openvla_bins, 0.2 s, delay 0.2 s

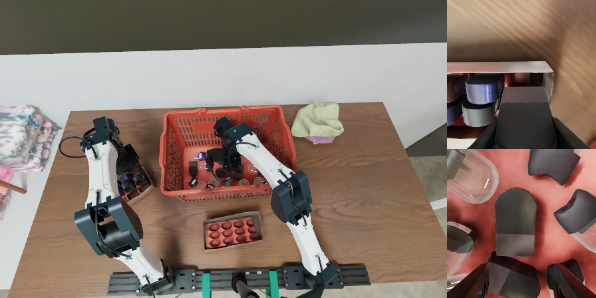R 20 67 910, -14 47 87, -8 -88 46, 47. L -352 63 836, -8 34 94, 80 -54 27, 36. Camera 916, 0 -46 -89

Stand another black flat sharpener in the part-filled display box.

127 134 139 124 130 131 130 130 130 129 126 130 129 70
